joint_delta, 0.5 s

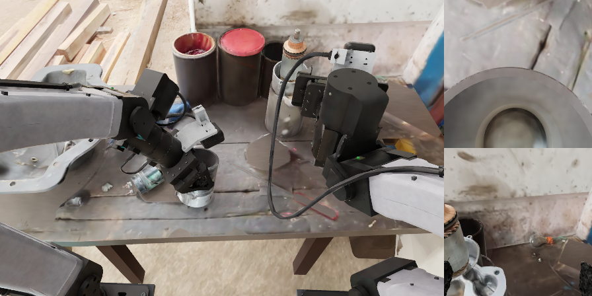R joints 23 63 24 33 36 3, 349 -195 231, 96 -25 -9, -25 -97 3, 94. L joints -21 83 43 -31 27 33, 242 55 68, 11 -53 -84, -86 -47 18, 73. Camera -90 -7 567, 62 3 -78, 4 -100 -1

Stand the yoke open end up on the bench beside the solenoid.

R500499501503502503500 L494486446645495543460
